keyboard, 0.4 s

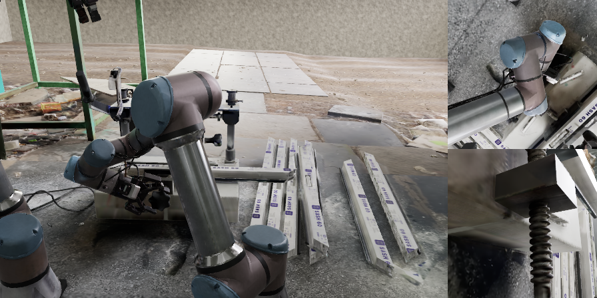R -196 629 1088, 83 51 23, 52 -85 -1, 87. L -351 58 1037, 25 96 9, -60 8 79, 87. Camera 772, 1 37 93, 100 -1 0

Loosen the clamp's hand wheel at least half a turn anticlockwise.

R> a2 f2 s1 k3 e3 j16
